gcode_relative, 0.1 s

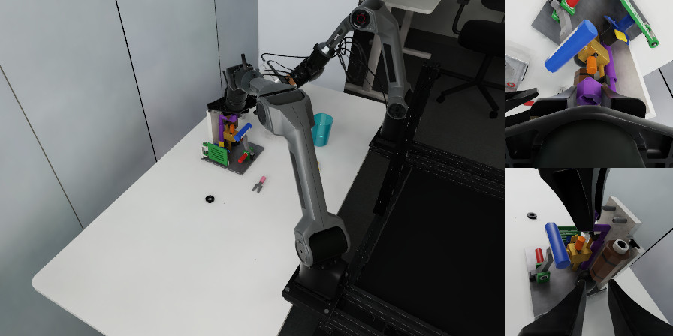R 420 -145 137, 53 71 -46, 84 -40 36, 23. L 443 -51 161, 35 -34 -87, 70 71 1, 27. Camera -106 758 851, 37 -63 -69, -86 -51 0

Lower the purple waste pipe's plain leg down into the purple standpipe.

T1 G91 G1 X0.0 Y0.0 Z0.0 A0.0 B0.0 C0.0 S23.0
T2 G91 G1 X0.0 Y0.1 Z-2.9 A0.0 B0.0 C0.0 S0.0
